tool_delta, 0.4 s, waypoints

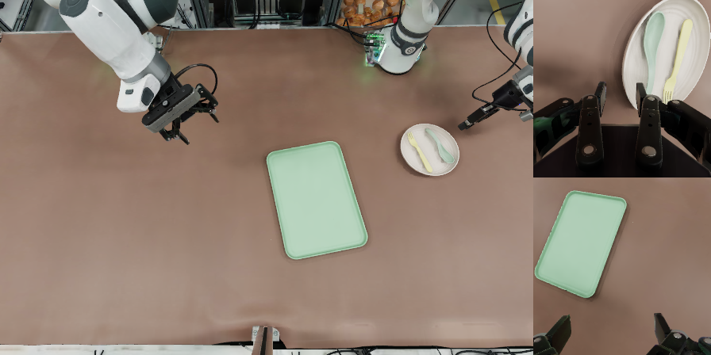R -174 631 349, 36 92 -17, -82 23 -53, 86. L 660 864 493, -45 87 -22, -76 -50 -42, 35. Camera 937, -2 94 34, 100 2 0

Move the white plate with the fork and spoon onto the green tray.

R500499500500500500500 L509508535500502501499
